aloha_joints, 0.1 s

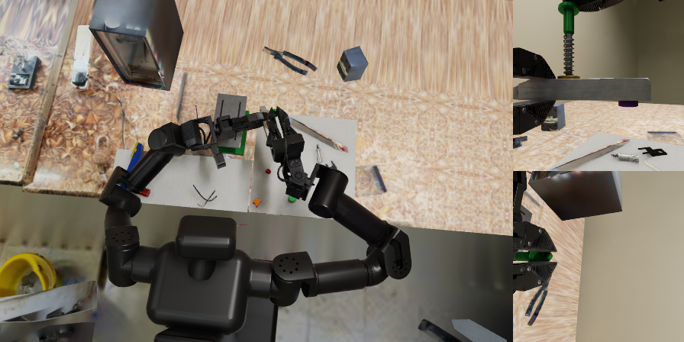R joints -62 -73 33 -142 -116 26 -52, 490 -141 330, 92 33 -22, 32 -94 -7, 13. L joints -44 27 -38 -99 -35 -25 -28, 521 -107 204, 39 -92 -5, 0 6 -100, 26. Camera -20 -146 1445, 28 3 -96, 13 -99 0
[-0.763, 0.467, -0.657, -1.735, -0.610, -0.432, -0.487, 0.25, -1.074, -1.280, 0.579, -2.482, -2.023, 0.458, -0.899, 0.13]

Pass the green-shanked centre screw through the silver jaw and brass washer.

[-0.763, 0.467, -0.657, -1.735, -0.610, -0.432, -0.487, 0.00, -1.060, -1.284, 0.582, -2.493, -2.012, 0.445, -0.897, 0.00]
